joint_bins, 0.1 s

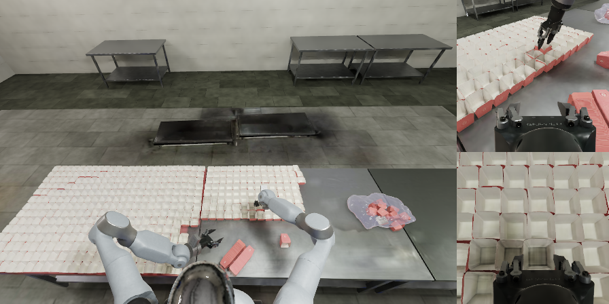R joints 15 56 -84 67 131 -33 34, 652 -243 59, 35 1 -94, 0 -100 -1, 52. L joints 153 47 -61 -120 -85 -20 -32, 423 32 125, 58 -57 -57, -70 -71 0, 68. Camera -47 -65 1322, 70 3 -72, 2 -100 -2

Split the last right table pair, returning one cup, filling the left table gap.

128 128 128 128 128 128 128 122 128 128 128 128 128 128 128 171
